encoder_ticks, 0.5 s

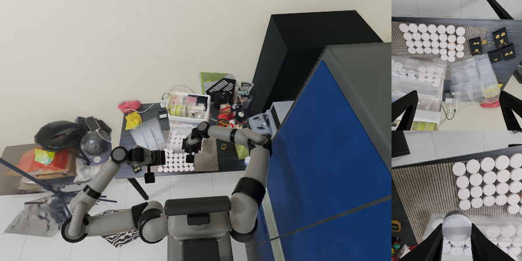R joints -74 23 -84 -86 -22 -24 -64, 408 4 184, -1 1 -100, 15 99 0, 28. L joints 50 98 97 -141 14 -51 -86, 310 198 317, 31 1 -95, -2 100 0, 89. Camera -137 4 1255, 54 -2 -84, -7 -100 -2
1205,2315,1093,1070,1792,1781,1318,28,2621,3163,3146,446,2202,1472,1068,89

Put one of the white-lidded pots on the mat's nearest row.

1242,2335,1034,1042,1707,1794,1386,24,2621,3163,3146,446,2202,1472,1068,89
